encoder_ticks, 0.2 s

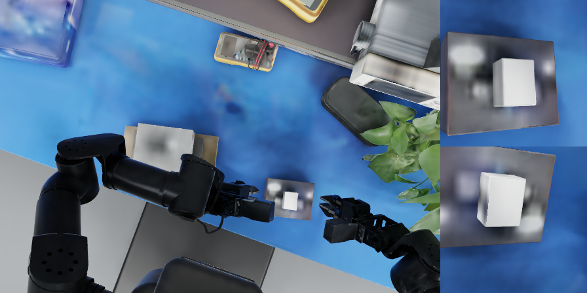R joints -24 -83 67 -115 -3 -5 30, 298 -261 109, 15 55 -82, 93 21 31, 14. L joints -35 27 -73 -128 53 77 21, 250 -63 113, 23 -47 -85, -97 -22 -14, 15. Camera 278 38 1279, 6 2 -100, 33 -94 0
1777,1101,2816,744,2010,1987,2387,14,1655,2358,1220,597,2646,2922,2286,15

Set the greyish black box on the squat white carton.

1781,1098,2816,762,2011,1969,2385,14,1654,2352,1199,617,2630,2906,2281,14
